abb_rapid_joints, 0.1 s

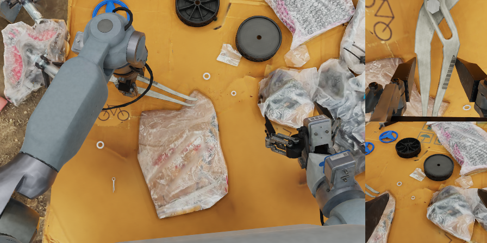R joints -115 71 27 124 12 -15 4, 293 -202 223, 79 13 -59, 16 -99 -1, 101. L joints 41 -73 9 -72 -123 -7 -78, 418 102 55, -3 -9 -100, 93 -37 1, 46. Camera 120 28 1193, 17 -2 -99, -10 -99 0
T_ROB_R: MoveAbsJ [-114.7,71.3,26.8,123.5,11.9,-14.7,3.7], vmax, fine, tool0;
T_ROB_R: g_MoveTo 101.4;
T_ROB_L: MoveAbsJ [41.3,-72.8,9.2,-72.2,-122.5,-7.4,-78.3], vmax, fine, tool0;
T_ROB_L: g_MoveTo 46.5;

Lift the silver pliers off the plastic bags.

T_ROB_L: MoveAbsJ [36.1,-74.3,7.1,-61.5,-123.9,-6.4,-75.2], vmax, fine, tool0;
T_ROB_L: g_MoveTo 20.3;
